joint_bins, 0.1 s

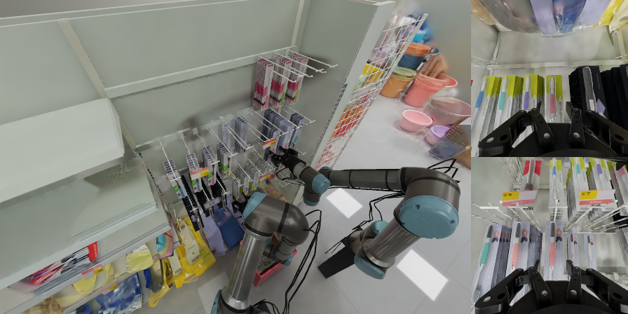R joints 109 -83 123 -210 -108 3, 571 -109 963, 98 0 -18, 0 100 0, 63. L joints 36 -41 131 -255 -43 -11, 571 119 684, 98 -11 -18, 11 99 0, 58. Camera 70 433 1690, 58 -34 -74, -50 -86 0

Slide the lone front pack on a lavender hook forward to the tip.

129 126 130 128 127 128 183 125 128 131 126 131 127 169
